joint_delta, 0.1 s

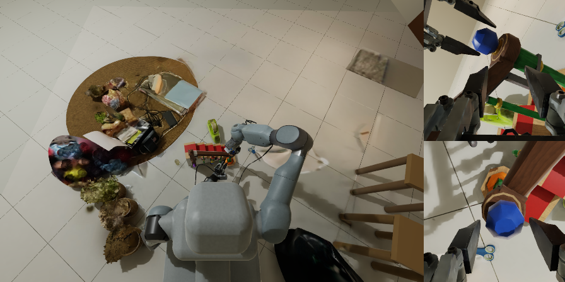R joints 46 69 -115 89 31 -4 -45, 472 -148 274, -1 -1 -100, 74 67 -1, 53. L joints 75 -71 14 -96 54 7 -10, 397 -98 252, 80 -57 -18, -41 -32 -85, 38. Camera 27 25 1453, 41 -1 -91, 0 -100 2

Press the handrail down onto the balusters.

R537488503519509500481501 L500500500500500500500501
